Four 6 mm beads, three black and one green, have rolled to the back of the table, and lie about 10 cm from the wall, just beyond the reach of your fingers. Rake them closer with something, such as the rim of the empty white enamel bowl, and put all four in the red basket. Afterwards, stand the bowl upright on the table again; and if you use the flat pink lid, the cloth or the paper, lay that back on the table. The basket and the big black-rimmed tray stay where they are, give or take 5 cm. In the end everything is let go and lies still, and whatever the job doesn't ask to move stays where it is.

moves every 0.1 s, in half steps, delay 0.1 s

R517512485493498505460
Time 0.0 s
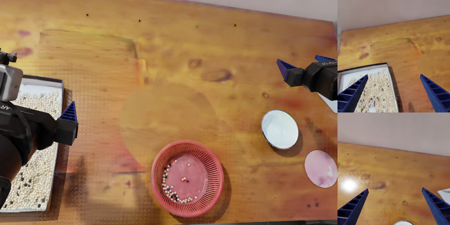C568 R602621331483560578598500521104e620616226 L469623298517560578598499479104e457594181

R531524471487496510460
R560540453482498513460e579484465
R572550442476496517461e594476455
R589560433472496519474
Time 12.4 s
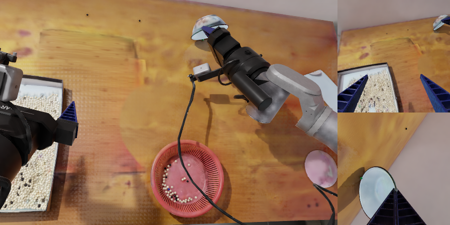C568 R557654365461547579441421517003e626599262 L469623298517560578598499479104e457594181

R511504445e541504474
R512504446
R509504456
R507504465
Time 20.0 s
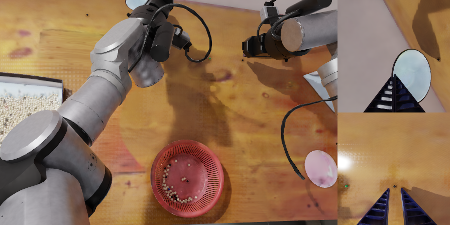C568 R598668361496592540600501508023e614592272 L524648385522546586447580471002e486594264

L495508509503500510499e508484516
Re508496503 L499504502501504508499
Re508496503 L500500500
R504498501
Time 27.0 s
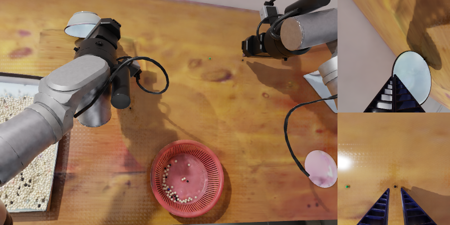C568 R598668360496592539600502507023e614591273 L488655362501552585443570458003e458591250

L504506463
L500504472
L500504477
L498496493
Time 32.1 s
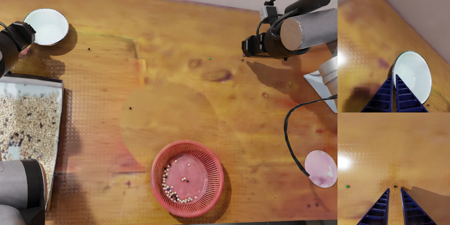C568 R598668360496592539600502507023e614591273 L440670359504564576575448540015e463594251

L498468458
L519458457493510509500
L541456464489514514500
L576462494480526525500
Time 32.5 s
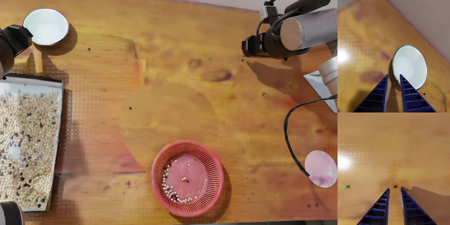C568 R598668360496592539600502507023e614591273 L442663352503567574577451541024e458597241

L601478511469534532500
L622486530470538535500
L622500530467538538500
L605532522469530532500
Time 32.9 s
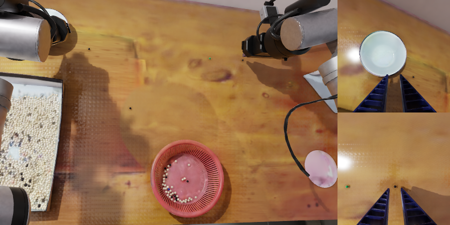C568 R598668360496592539600502507023e614591273 L462660353501582557594479528024e461594249

L579552519477524525500
L549556506481516518500
L531538506488510511500
L508518503495504506500
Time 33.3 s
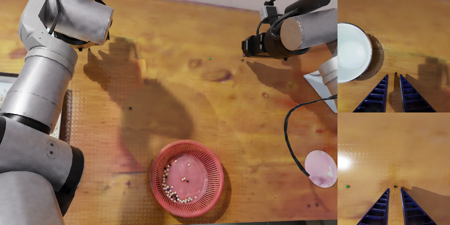C568 R598668360496592539600502507023e614591273 L478669357495589545599498515024e475590263

L501506498
L496500499
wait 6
L500518497
L502534494
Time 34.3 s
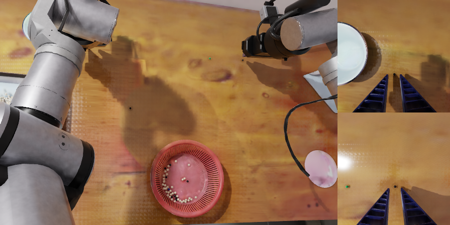C568 R598668360496592539600502507023e614591273 L478671357494590544599500513025e478589265

L505536494
L501528498
L500514500
L503504500
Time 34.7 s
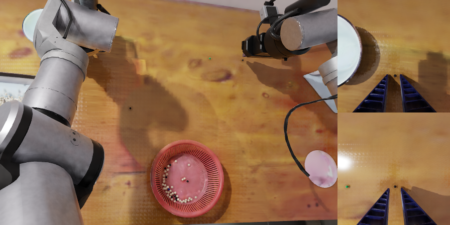C568 R598668360496592539600502507023e614591273 L478677356494590543599500513025e481589266

hold
hold
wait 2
L503500500500500500476
L503500500500500500476
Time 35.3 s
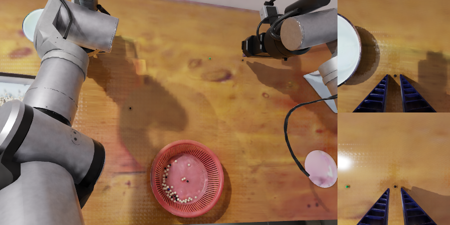C568 R598668360496592539600502507023e614591273 L479677356494590543599500514018e481589266

L500500500500500500489
hold
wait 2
L505476494
L510452487
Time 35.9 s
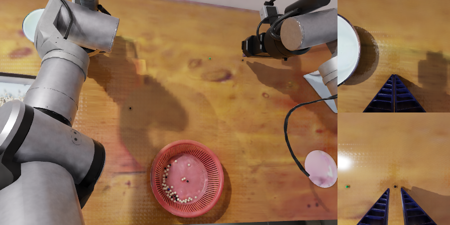C568 R598668360496592539600502507023e614591273 L479676355494590542599500514004e479590265

L523432475502504501498
L534424461500508500498
L557444435498516499498
L573466415497522500498
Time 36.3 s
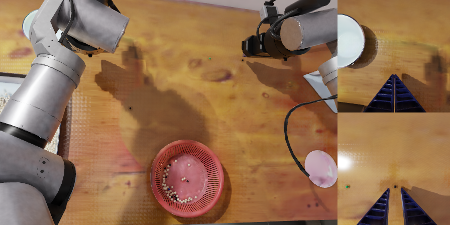C568 R598668360496592539600502507023e614591273 L486663347496591542600500509004e471594257

L581484398496526502498
L581486398497526500498
L583490395494526501498
L583490395494526501498
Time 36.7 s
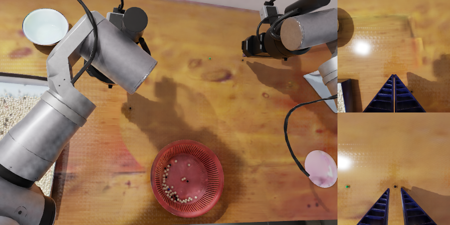C568 R598668360496592539600502507023e614591273 L502660325502592538600501491004e466600247

L582490397497526500498
L583492395496526502498
L585492394494526501498
L585490394496526499498
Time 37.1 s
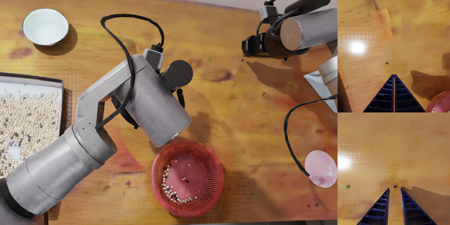C568 R598668360496592539600502507023e614591273 L517659306507593535597502475004e467603242

L582490394494524501498
L583490392494526501498
L575500406496522499498e519506505
L563510417496518499498e515502510
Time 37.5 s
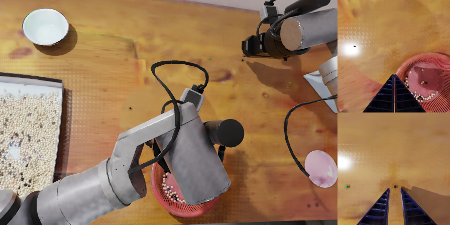C568 R598668360496592539600502507023e614591273 L536657282513595529591500458004e472607239

L543526442499514502498
L532538456499510502498
L519552469
L513558480
